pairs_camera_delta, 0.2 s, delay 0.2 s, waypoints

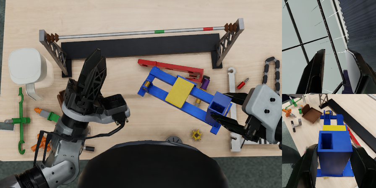R 147 24 576, -74 -27 61, 50 -83 25, 37. L -71 -59 531, 38 -86 -34, -37 -48 80, 27. Camera 821, 0 -18 -98

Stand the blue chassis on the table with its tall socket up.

R: position x=-35 y=+16 z=+56 rotation rx=+2.0 ry=+1.4 rz=+2.6 grip=-37 | L: position x=+0 y=+2 z=+9 rotation rx=-2.1 ry=-0.4 rz=+0.1 grip=-1
